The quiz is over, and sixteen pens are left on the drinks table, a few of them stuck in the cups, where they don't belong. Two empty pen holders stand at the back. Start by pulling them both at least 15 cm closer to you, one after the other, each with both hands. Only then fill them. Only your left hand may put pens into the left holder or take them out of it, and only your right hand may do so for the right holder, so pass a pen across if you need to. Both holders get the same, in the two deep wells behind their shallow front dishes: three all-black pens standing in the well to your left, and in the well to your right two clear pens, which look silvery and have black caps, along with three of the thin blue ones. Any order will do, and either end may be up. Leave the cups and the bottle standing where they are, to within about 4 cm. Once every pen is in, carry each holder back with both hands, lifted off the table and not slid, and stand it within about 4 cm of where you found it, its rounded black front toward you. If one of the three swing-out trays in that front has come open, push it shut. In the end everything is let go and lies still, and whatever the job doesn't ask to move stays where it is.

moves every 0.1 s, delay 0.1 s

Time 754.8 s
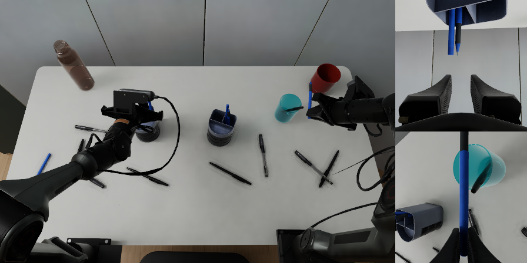C566 R579669341454581536578556472006 L459669352512547587401503512023

R473482493494510511495 L470501493489506504500
R475484493495508510495 L470503495490506505505
R475484492494508510495 L466503496489505507505
R475484492494508511495 L464503496489505507500
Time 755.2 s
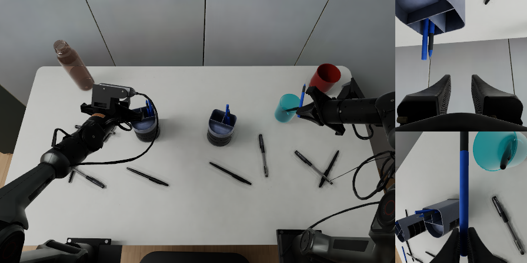C566 R570664339449578537566563458006 L448669350514559579402500518026

R475484491494508511495 L462506494488504507500
R475484491494508511495 L461508493487504508500
R475484491493507511495 L461509492486504508500
R475484491493507511495 L461512491485503509500
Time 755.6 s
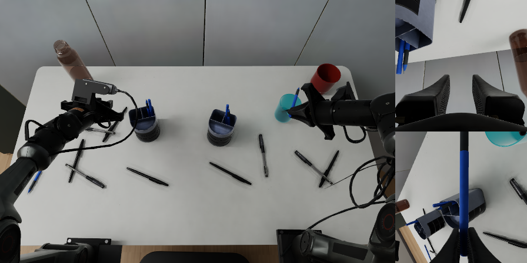C566 R563660337444574537553566447006 L434671349512570570402495521028

R475485490492507512495 L460517489484503508500
R476486490493507511495 L462519489484502507500
R476486490492507511495 L463520487483501506506
R476485490492507511495 L463520486483502506506
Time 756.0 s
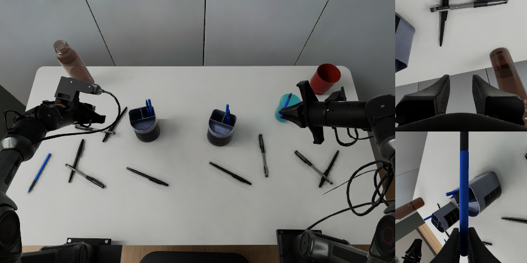C566 R556656334439570536540567437006 L421675345507582557403491524029

R477486490492507511495 L464519486483502506500
R478486490491507511495 L464520484483501505500
R478486490491507512495 L464521483482501504500
R479487491492506511495 L466520483483501504500
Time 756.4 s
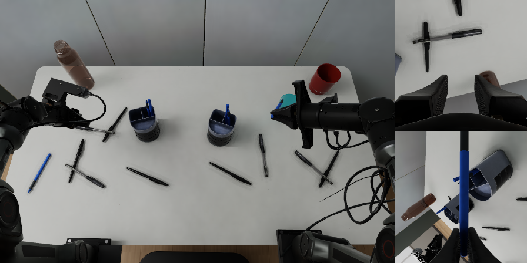C566 R549653332435567536526564428006 L409680341501591542404489527033

R479487490491506511495 L466521481482501503500
R479487490490506511495 L466522479481501503500
R480488491491505510495 L469521479482500502500
R480488491491505511495 L470522478482500501500
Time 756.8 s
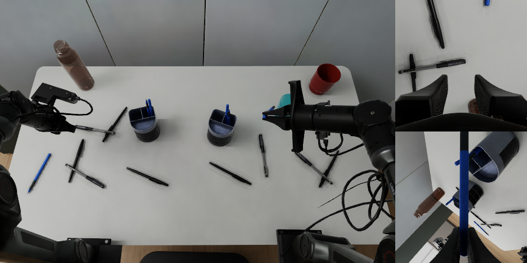C566 R543650329430562535513559420006 L397686336497597524405490528033

R480488492490505511495 L470523477482500501500
R482489493490505510495 L472522477483500500500
R481489493489505511495 L474524476482500500500
R480488493489506511495 L474526475481500499500
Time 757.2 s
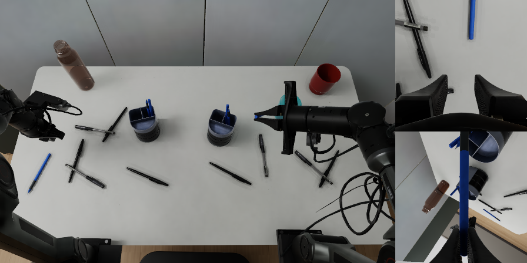C566 R537647327426558533501550413006 L387692330495600506404493528033

R483489494490505510495 L479523478484500499500
R482489495488505511495 L484525480486500499500
R480490497487506512495 L487528482488500499500
R477491499484506513495 L492529487492500498500
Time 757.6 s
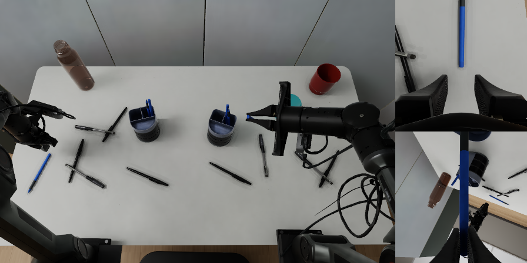C566 R532645325421554530490538408006 L380700324494599490404497528033

R477493502482507513495 L496528491495500498500
R477498509481507513495 L499525496
R477501515482506512495 L500524497
R481505520486505510495 L501520496
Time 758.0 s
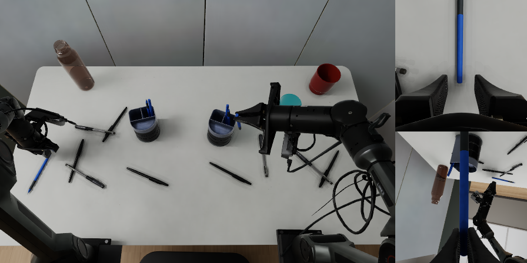C566 R524645325416548526480517403006 L378707321495599485404500529033

R486507520491504507495 L501516496
R491507519494503505495 L501512496
R493505516496502504495 L502510496
R495501511498500503495 L502508495
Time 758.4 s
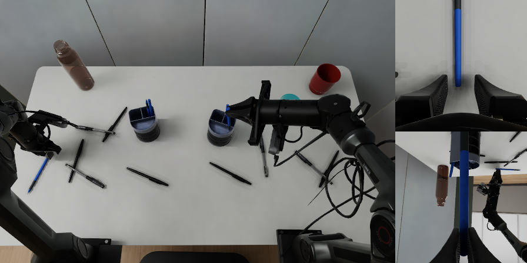C566 R520649331414545524474503403006 L378711322495599486404499529033

R496501509 L502508495
R496501508 L502507495
R497502508 L502507495
R497502508 L502507495
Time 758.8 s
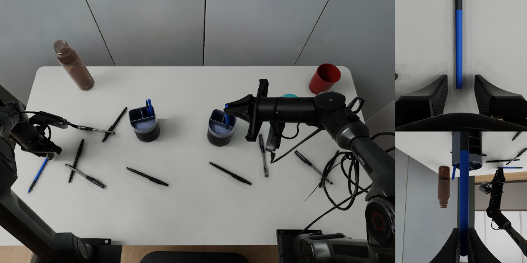C566 R520651334413544524473499404006 L378712321495599485404500529033

R497502508501500501495 L502507495
R498501509 L502507495
R498499507 L502507496
R498497505 L502506495
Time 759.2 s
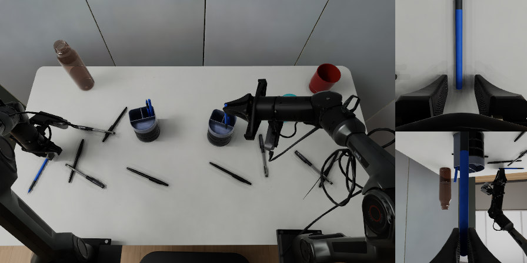C566 R519653335413544524473499404006 L378712321495599485404500529033

R498496503 L502506495
R498496503 L502505496
R498497502 L502505496
R499498500 L501504496
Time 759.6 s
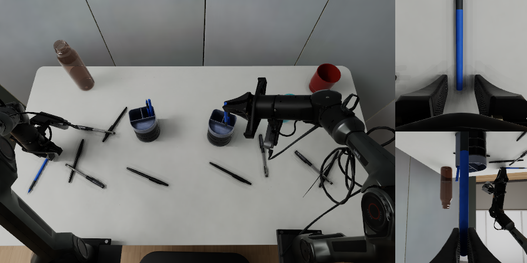C566 R519652336413544524473500404006 L378713321496599485404500529033

L501503497
L501502499
hold
hold
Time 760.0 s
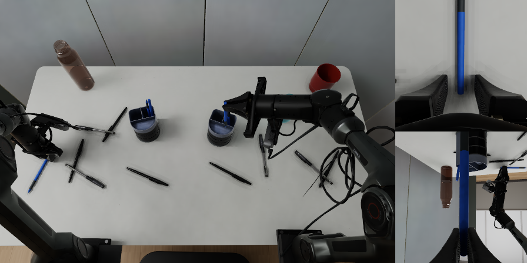C566 R519652336413543524473500404006 L378714320496599484404501529033

hold
R501500504 L499500498500500500467
R503501508 L499500496500500500467
R506502516 L500501496500500500481
R508503521 L501501496499500500494
